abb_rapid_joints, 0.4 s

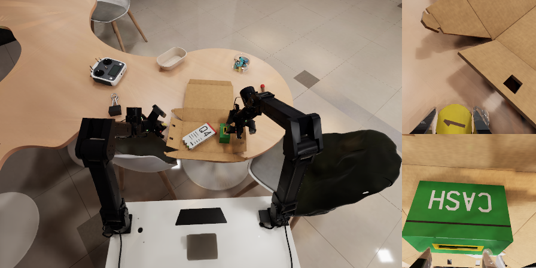R joints 12 109 79 -47 -28 113, 377 -136 73, 6 51 -86, -99 12 0, 41. L joints -7 114 58 9 34 33, 450 165 11, 48 -60 -64, -78 -63 0, 29. Camera -145 12 875, 53 -3 -85, -5 -100 1
T_ROB_R: MoveAbsJ [12.2,108.7,79.3,-46.7,-28.4,112.7], vmax, fine, tool0;
T_ROB_R: g_MoveTo 40.5;
T_ROB_L: MoveAbsJ [-6.8,114.0,58.2,9.1,33.6,33.0], vmax, fine, tool0;
T_ROB_L: g_MoveTo 28.5;

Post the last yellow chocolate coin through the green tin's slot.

T_ROB_R: MoveAbsJ [12.8,106.5,84.8,-54.2,-26.2,110.4], vmax, fine, tool0;
T_ROB_R: g_MoveTo 41.8;
T_ROB_L: MoveAbsJ [-8.0,108.2,62.4,-2.8,30.9,26.6], vmax, fine, tool0;
T_ROB_L: g_MoveTo 21.5;
